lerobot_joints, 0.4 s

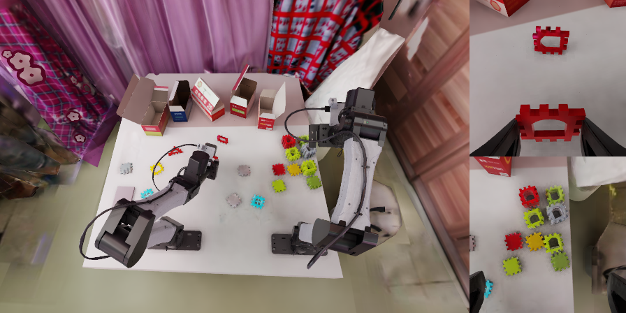R joints -12 78 98 -84 -5 -11, 278 -272 294, 44 1 -90, 2 -100 0, 98. L joints -25 69 21 10 -8 -6, 303 113 70, 76 -21 -61, -26 -97 1, 50. Camera -140 3 944, 47 1 -88, 4 -100 0
{"right_j1.pos": -11.8, "right_j2.pos": 78.0, "right_j3.pos": 97.6, "right_j4.pos": -83.8, "right_j5.pos": -5.3, "right_j6.pos": -11.4, "right_grip.pos": 100, "left_j1.pos": -25.2, "left_j2.pos": 69.1, "left_j3.pos": 21.0, "left_j4.pos": 9.9, "left_j5.pos": -7.6, "left_j6.pos": -6.4, "left_grip.pos": 51}

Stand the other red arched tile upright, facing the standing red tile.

{"right_j1.pos": -11.8, "right_j2.pos": 78.0, "right_j3.pos": 97.6, "right_j4.pos": -83.8, "right_j5.pos": -5.3, "right_j6.pos": -11.4, "right_grip.pos": 100, "left_j1.pos": -21.4, "left_j2.pos": 94.5, "left_j3.pos": 15.9, "left_j4.pos": 65.1, "left_j5.pos": -2.2, "left_j6.pos": -0.4, "left_grip.pos": 47}
